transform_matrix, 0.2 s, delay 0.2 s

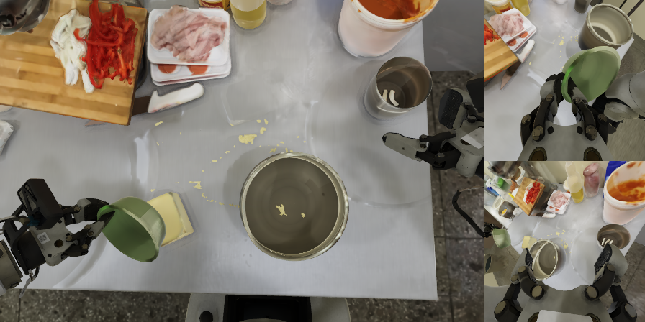R 435 -199 320, 58 64 -50, 52 -77 -38, 121. L 291 284 229, 47 -69 -56, -75 -64 15, 5. Camera 299 5 855, 13 7 -99, 1 -100 -7
right matrix: 0.628 0.516 0.583 0.435 0.041 -0.770 0.637 -0.199 0.778 -0.376 -0.504 0.320; gripper: 0.121
left matrix: 0.457 -0.755 0.470 0.291 -0.349 -0.639 -0.686 0.284 0.818 0.150 -0.556 0.229; gripper: 0.005

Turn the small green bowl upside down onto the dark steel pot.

right matrix: 0.655 0.623 0.428 0.431 0.009 -0.572 0.820 -0.181 0.756 -0.533 -0.380 0.338
left matrix: 0.017 -0.901 0.434 0.331 -0.315 -0.416 -0.853 0.179 0.949 -0.122 -0.291 0.278; gripper: 0.000
